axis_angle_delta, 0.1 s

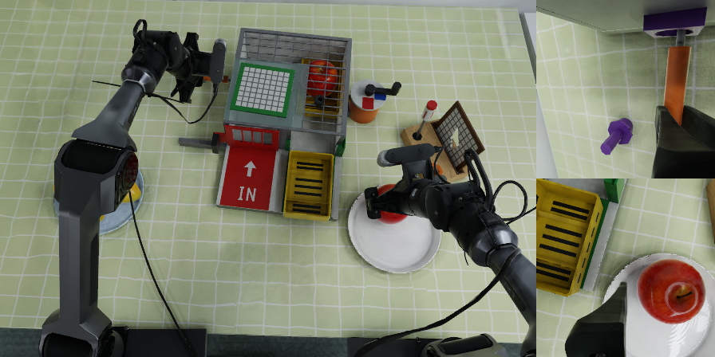R 282 -226 94, 39 9 -92, 21 -98 0, 97. L 573 174 43, 40 -17 -90, -90 9 -42, 16. Camera -6 0 850, 38 2 -92, 4 -100 0

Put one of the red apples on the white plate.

right position: -0.3 1.4 2.5; rotation: -0.36 0.02 -0.93 2.5; gripper: 9.6
left position: -0.1 -0.2 0.1; rotation: -0.98 -0.14 -0.13 0.9; gripper: 0.0
